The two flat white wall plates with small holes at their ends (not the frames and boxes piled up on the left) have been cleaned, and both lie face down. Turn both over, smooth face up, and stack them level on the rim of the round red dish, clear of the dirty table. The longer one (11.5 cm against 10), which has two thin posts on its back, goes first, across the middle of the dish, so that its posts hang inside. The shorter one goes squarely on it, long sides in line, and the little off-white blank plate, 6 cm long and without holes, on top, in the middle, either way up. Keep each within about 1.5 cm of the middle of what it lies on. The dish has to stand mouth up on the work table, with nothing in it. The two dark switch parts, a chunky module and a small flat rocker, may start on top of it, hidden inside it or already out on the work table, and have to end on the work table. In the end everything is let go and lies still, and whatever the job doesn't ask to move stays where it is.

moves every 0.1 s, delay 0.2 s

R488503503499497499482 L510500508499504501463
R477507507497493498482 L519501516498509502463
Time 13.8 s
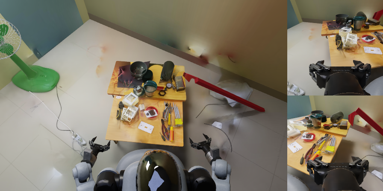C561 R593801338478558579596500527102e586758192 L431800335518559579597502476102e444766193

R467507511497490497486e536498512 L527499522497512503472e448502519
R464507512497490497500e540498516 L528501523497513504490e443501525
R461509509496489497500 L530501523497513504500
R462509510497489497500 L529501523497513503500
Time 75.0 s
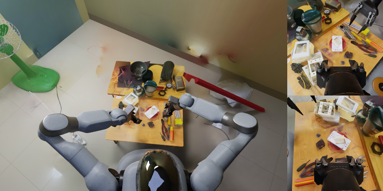C561 R542809385460591511526500596068e629702317 L493797371536586535567502426075e399679312

R509496494e501484496
R510496495
R508497496
R506498496
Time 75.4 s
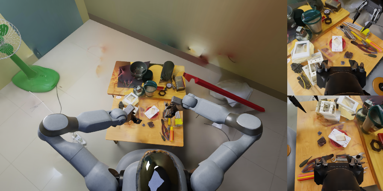C561 R545808383460591511526500597068e631698315 L493797371536586535567502426075e399679312

R506498496e499488498
R505498496e498486499
R507498497
R504498498
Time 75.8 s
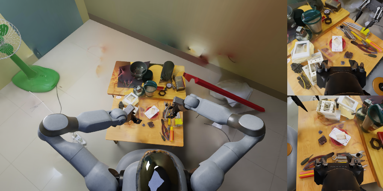C561 R548807382459591511526500597068e632696313 L493797371536586535567502426075e399679312

R502499498
Re498495501
Re498495501
hold
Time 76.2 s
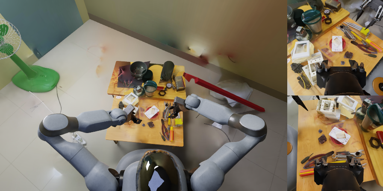C561 R549807381460591511526500596068e632694312 L493797371536586535567502426075e399679312

hold
hold
hold
hold
hold
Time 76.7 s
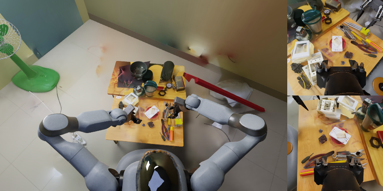C561 R549807381460591511526500596068e632693313 L493797371536586535567502426075e399679312

hold
hold
hold
hold
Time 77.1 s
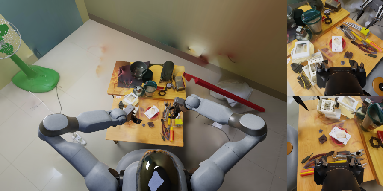C561 R549807381460591511526500596068e632693313 L493797371536586535567502426075e399679312

hold
hold
hold
hold
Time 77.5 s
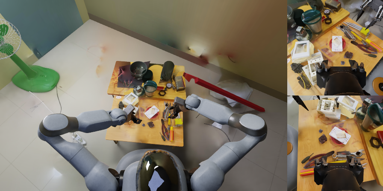C561 R549807381460591511526500596068e631693313 L493797371536586535567502426075e399679312

done
